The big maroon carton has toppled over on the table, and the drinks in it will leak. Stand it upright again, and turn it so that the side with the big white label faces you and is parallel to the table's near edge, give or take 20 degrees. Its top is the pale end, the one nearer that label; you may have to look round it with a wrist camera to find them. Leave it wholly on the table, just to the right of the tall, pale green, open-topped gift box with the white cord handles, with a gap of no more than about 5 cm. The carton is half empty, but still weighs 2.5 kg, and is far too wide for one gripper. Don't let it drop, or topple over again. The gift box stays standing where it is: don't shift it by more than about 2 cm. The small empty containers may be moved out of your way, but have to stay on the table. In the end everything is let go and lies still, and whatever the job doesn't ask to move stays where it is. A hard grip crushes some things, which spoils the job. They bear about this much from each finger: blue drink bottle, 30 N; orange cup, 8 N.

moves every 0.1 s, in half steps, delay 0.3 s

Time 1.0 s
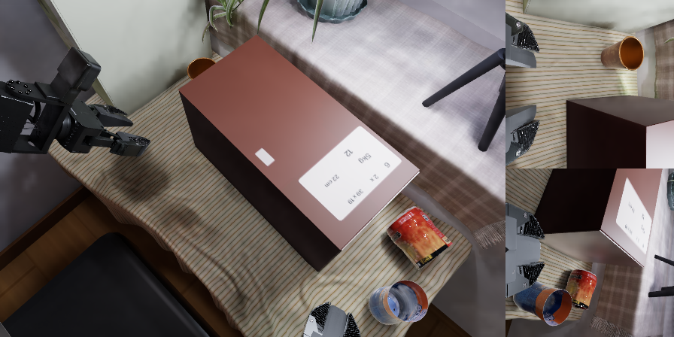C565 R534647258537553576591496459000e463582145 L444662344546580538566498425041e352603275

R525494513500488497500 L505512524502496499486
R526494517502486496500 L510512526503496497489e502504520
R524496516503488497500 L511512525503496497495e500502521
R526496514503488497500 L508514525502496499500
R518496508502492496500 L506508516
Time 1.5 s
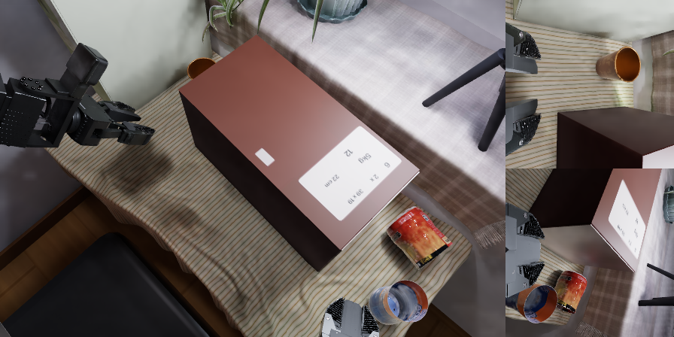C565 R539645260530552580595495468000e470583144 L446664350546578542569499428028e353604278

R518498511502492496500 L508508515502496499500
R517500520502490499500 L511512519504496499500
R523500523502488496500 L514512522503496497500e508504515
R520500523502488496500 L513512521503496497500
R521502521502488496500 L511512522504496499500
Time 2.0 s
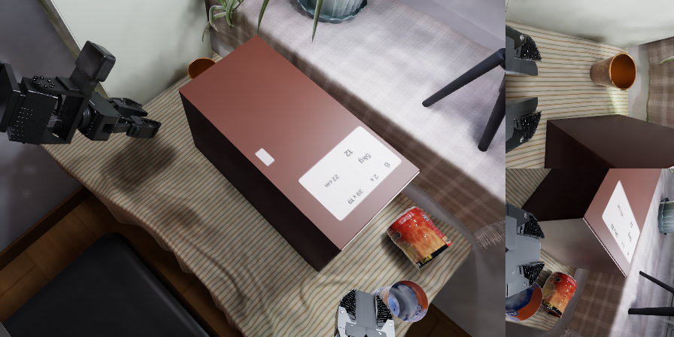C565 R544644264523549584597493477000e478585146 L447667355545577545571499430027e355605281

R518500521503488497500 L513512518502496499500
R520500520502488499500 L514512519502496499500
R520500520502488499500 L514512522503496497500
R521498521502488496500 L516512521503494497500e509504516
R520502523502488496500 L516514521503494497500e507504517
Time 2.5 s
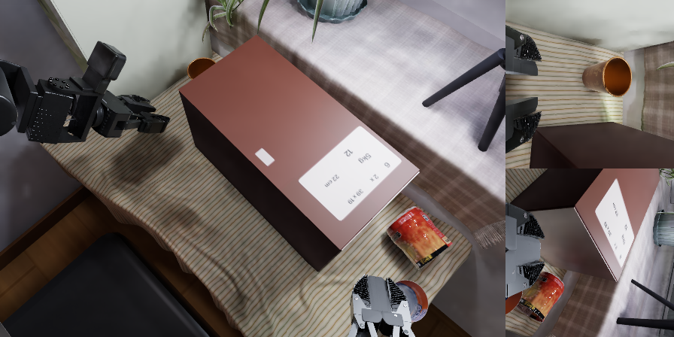C565 R548644269515548587599491488000e487588149 L451671360545575548574499433027e357607283

R521500521502488496500 L516514521
R520500520503488497500 L511512519503498500500
R520502520503488497500 L513510521504496499500
R518504521500490497500 L516512521503494497500
R520502523500488497500 L517514520503494497500
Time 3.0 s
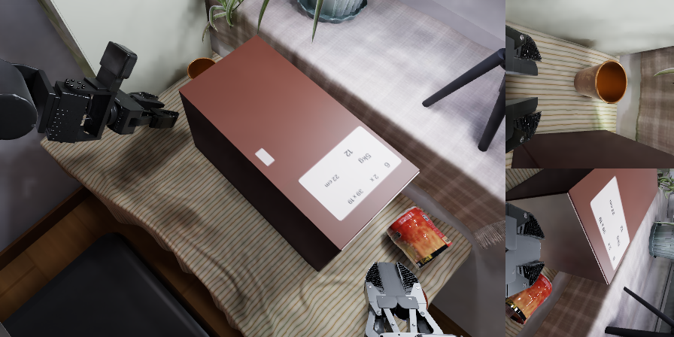C565 R553644275506545589599488500000e497590154 L454674366544573552577500436027e361609286

R518500524503486497500 L516512521503496497500e510504518
R523502523502488496500 L514512519503496497500e507502520
R520504523502490496500 L513512521
R518502524503490497500 L513512518502496499500
R514504525502488499500 L511508519503496497500
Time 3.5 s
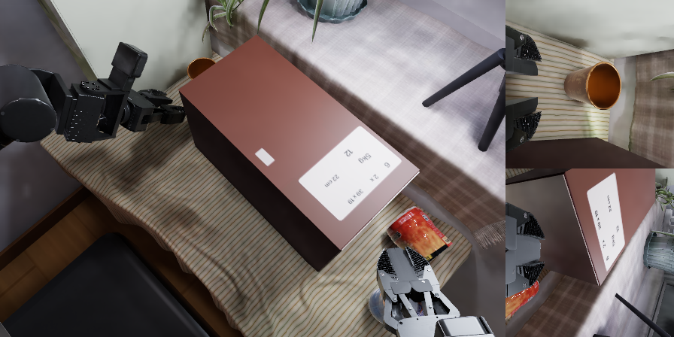C565 R557645280497544590598486511000e505592160 L457677371543571556580500439027e365610288

R515504527500488497500 L515510517503496497500
R517504525502490496500 L513512518
R517504525502490496500 L515510517502496499500e510502520
R514506525502488499500 L513508518503496497500e507500520
R511502519502492499500 L511508512
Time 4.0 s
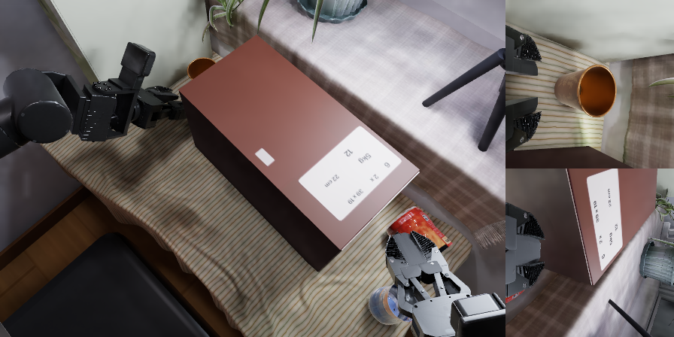C565 R561645286489543590596482520000e511594168 L460680375542569559581500442027e368612291

R511504519502494499500 L505506509503498500500
R509506519502492499500 L505502509
R510504520503492497500 L505504503
R510502518502492499500 L504502505e498498515
R509504516502494499500 L504502505e496496517
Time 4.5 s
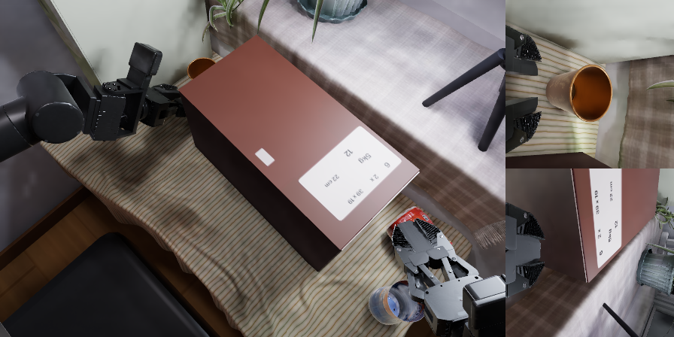C565 R564646291482542589594481528000e516596176 L462682378541568561583500444027e370612294

R509502516502496499500 L502502506
R506504513500494500500 L504500505502498499500
R505502512 L502500506
R506502510502496499500 L503502503
R504502510 L503502503
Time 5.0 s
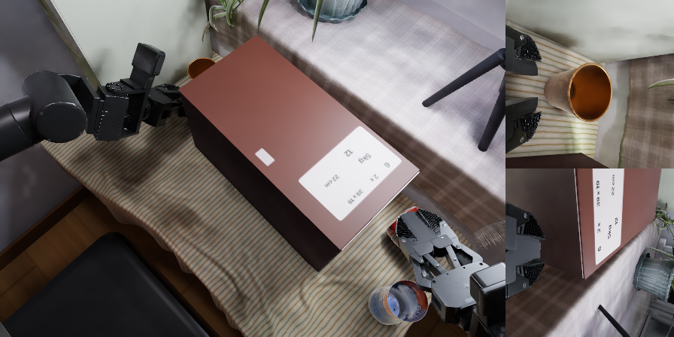C565 R566647295477541588592479534000e519597184 L463683379541567562583500445027e370612296

R505502512502496499500 L503500503e498498513
R502500509 L503500503e496496514
R504502507499496498500
R504502507
R505500512502496499500
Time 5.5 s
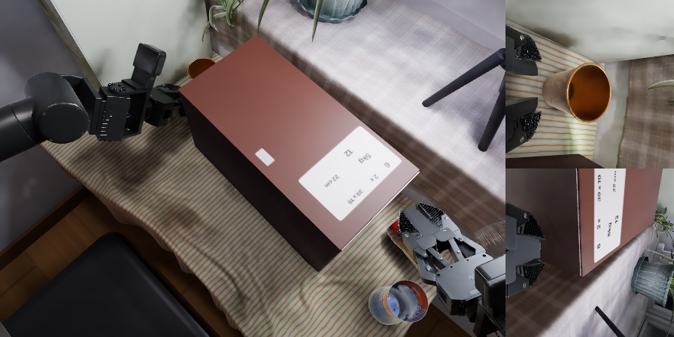C565 R567647297475541588590478536000e521598188 L464683380541567562584500445027e370612296

R502502511
R504504510500496500500
R502502509
R505500509502496499500
R502502506
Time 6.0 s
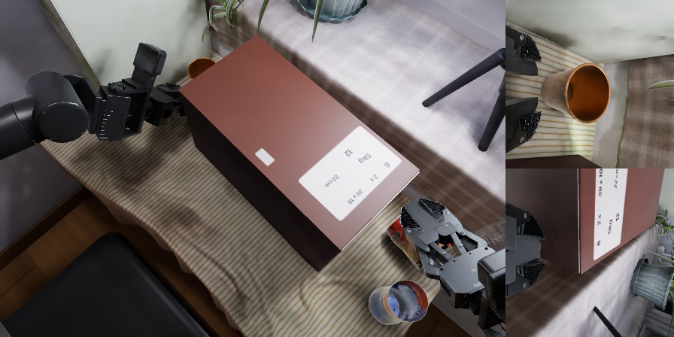C565 R568648299472541587589477540000e523597192 L464683380541567562583500445027e370612297

R503502503
hold
hold
hold
L505500503
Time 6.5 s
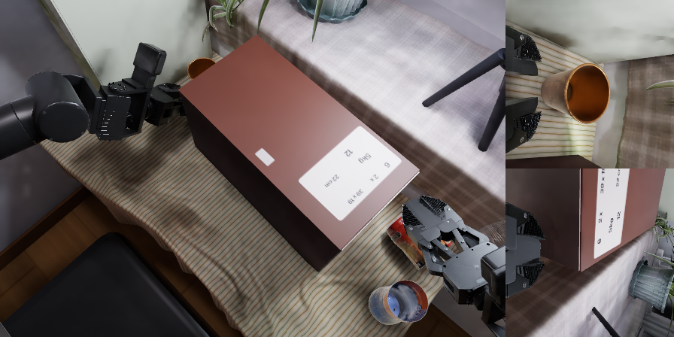C565 R569648300471541586588476541000e524597196 L464683380541567562583500445027e371612297

L509500508
L516500512500498500500
L520500514
L523500514500498500500
L522498516
L520500514499498498500
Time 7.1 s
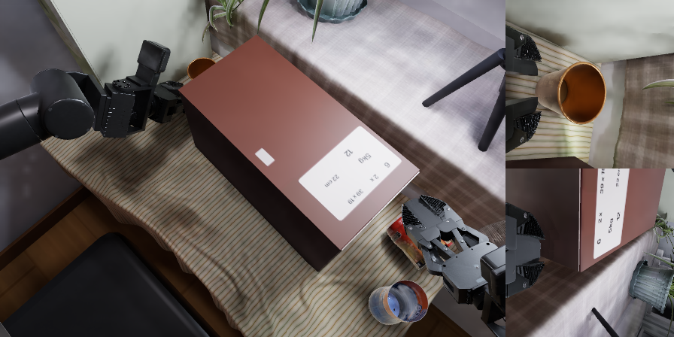C565 R569648300470541586588476541000e524597196 L466683382540567562584500446027e373612299

L517500517
L517500517e515498524
L520498517500498500500e515496524
L519498518
L519498515
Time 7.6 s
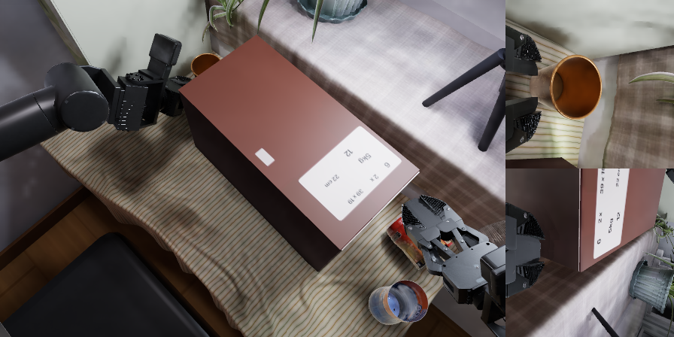C565 R569648300470541586588476541000e524597196 L471683386540567563585499447027e379613302

L519498515500498500500
L520498514
L520500514
L518500514500498500500
L512498508
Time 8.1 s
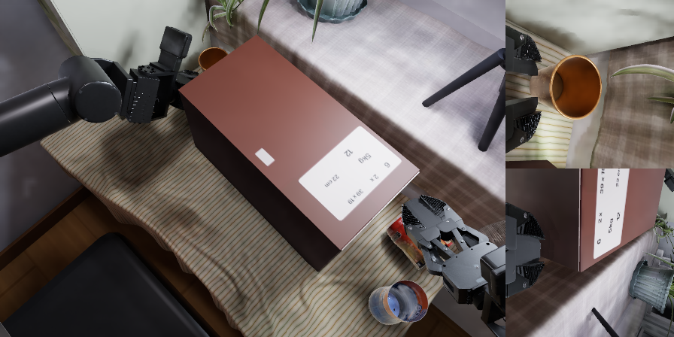C565 R569648300470541586588476541000e524597196 L476683391538567564586500449027e384612306

L507496502e498494515
L496496490502502499491e478494511
L490494480502506499491
L485496471502506499493
L489498478
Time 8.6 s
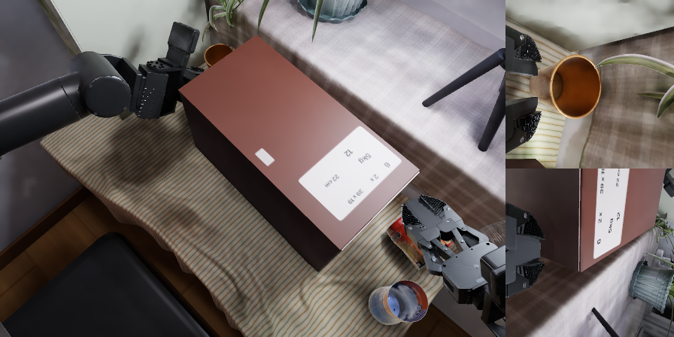C565 R569648300470541586588476541000e524597196 L477682393538566564586500449025e385612308

L494498478503512497500
L496494474506520492500
L490496474508520493500
L492500470508522493494
L495494470509524489494
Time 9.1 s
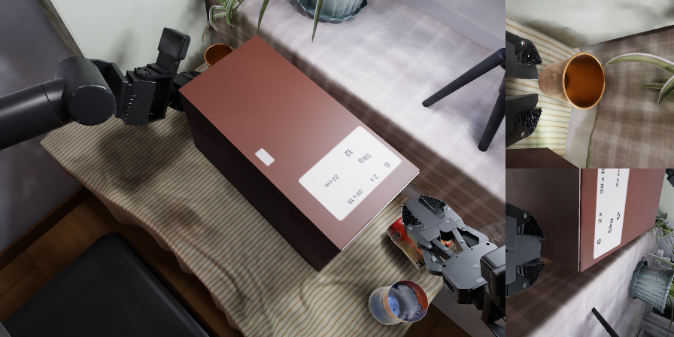C565 R569648300470541586588476541000e524597196 L476680387547563562581498441018e377611307

L490498474508520493495
L491500471508522493495
L496494469509524489500
L492500473508520493500
L492502473508520493500
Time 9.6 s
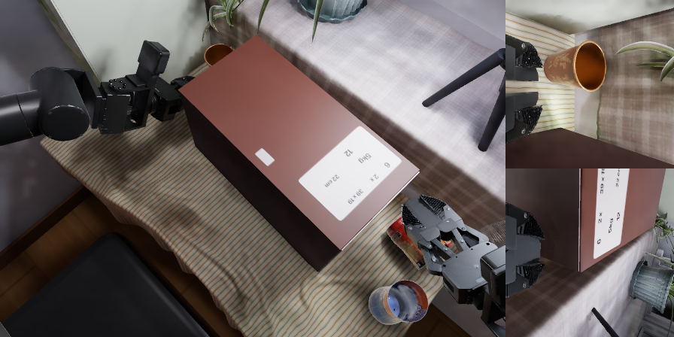C565 R569648300470541586588476541000e524597196 L475678381564553556567497426012e366608307

L493496474509520492500
L490502474508520493500
L495502483503514497500
L494502487503510497500
L497496481505514493500
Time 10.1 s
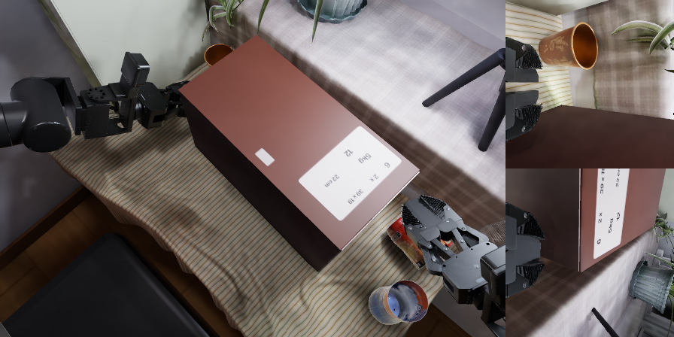C565 R569648300470541586588476541000e524597196 L474676374577543546552498415010e361605307

L494502478506514495500
L495502483505514496500
L497500484503512497500
L496500490503510497500
L498498489505510496500
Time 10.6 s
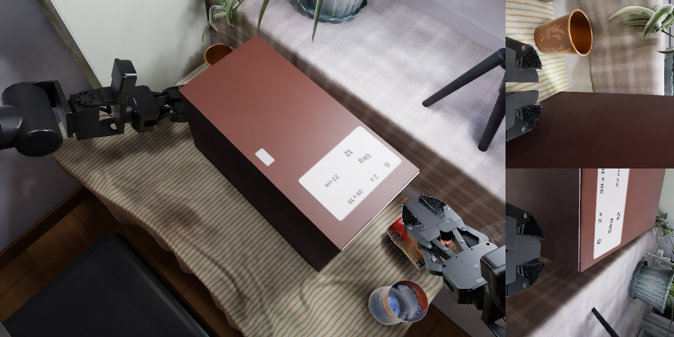C565 R569648300470541586588476541000e524597196 L473675370585537538541500409010e359604307

L496500490505508496500
L498498489503508497500
L499500487503508497500
L501498489503510497500
L499500490503508497500
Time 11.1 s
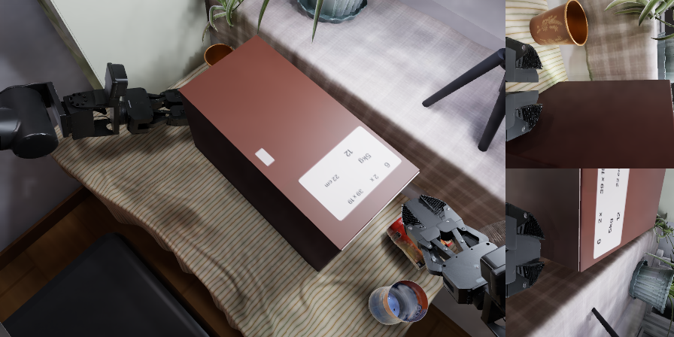C565 R569648300470541586588476541000e524597196 L473675368588534533535502406010e359604308

L499498493503506497500
L499500490503508497490
L501498489503510497490
L499498490503508497495
L498498489503508495500
